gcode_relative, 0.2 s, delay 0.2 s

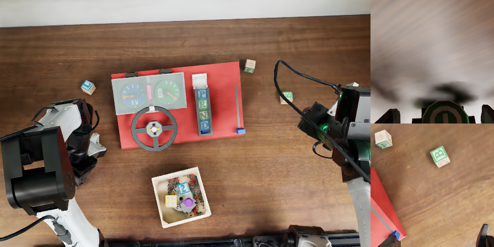R 288 -285 231, 60 -7 -80, -44 -86 -25, 50. L 216 343 18, -47 34 -81, -61 -79 2, 53. Camera 34 36 895, 36 -2 -93, -4 -100 1

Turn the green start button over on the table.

T1 G91 G1 X0.0 Y0.0 Z0.0 A0.0 B0.0 C0.0 S49.6
T2 G91 G1 X-0.2 Y-0.2 Z-0.3 A0.0 B0.0 C0.0 S54.1
